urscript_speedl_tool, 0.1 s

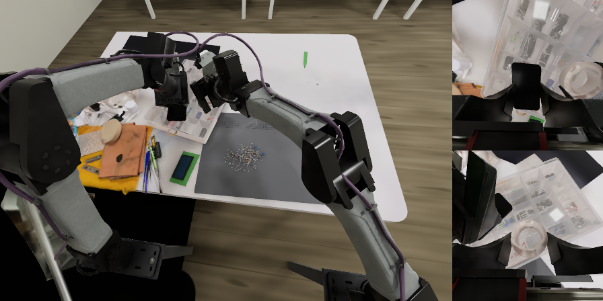R -96 494 470, -62 48 62, 71 2 70, 76. L -203 494 447, -4 84 55, 100 2 4, 54. Camera 564, -6 89 46, 100 7 0

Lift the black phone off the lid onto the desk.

speedl(in_tool([0.006, 0.001, -0.002, 0.00, 0.00, 0.00]), a=5) # right
rq_move(71) # right
speedl(in_tool([-0.011, 0.001, 0.001, 0.02, -0.02, 0.01]), a=5) # left
rq_move(149) # left
